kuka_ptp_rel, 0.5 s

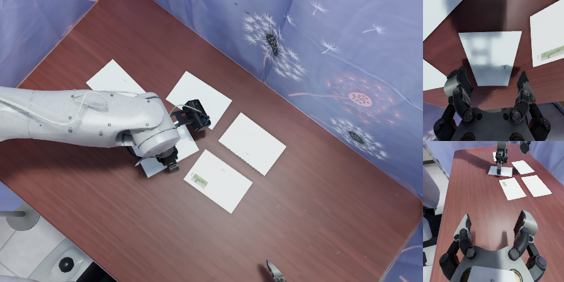R joints -9 -11 -42 -101 -56 -19 -40, 261 -204 104, 25 90 -35, 96 -26 0, 100. L joints 31 -64 -11 -82 26 28 -74, 385 115 20, 0 0 -100, -44 -90 0, 99. Camera 311 -64 956, 16 10 -98, 58 -81 1

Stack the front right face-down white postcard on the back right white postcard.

R: GRIP(100.3)
L: PTP_REL {A1 -3.80, A2 1.43, A3 3.20, A4 -2.46, A5 -4.05, A6 1.92, A7 0.41}
L: GRIP(100.4)
